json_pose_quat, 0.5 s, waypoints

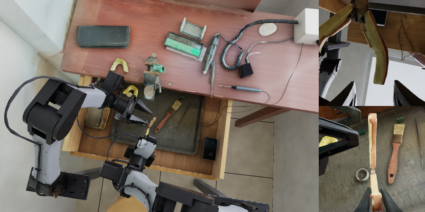R 198 41 -41, 81 -10 -57, -24 -96 -17, 9. L 276 47 -19, -26 -93 -25, 96 -22 -19, 41. Camera 146 -20 871, 20 3 -98, 15 -99 0
{"right": {"position": [0.198, 0.041, -0.041], "rotation": [0.018, -0.875, 0.148, -0.461], "gripper": 0.009}, "left": {"position": [0.276, 0.047, -0.019], "rotation": [0.323, 0.580, 0.537, -0.521], "gripper": 0.041}}

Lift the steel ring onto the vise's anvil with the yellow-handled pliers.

{"right": {"position": [0.168, 0.053, -0.015], "rotation": [0.056, -0.866, 0.179, -0.463], "gripper": 0.000}, "left": {"position": [0.254, 0.077, 0.004], "rotation": [0.419, 0.668, 0.421, -0.448], "gripper": 0.042}}
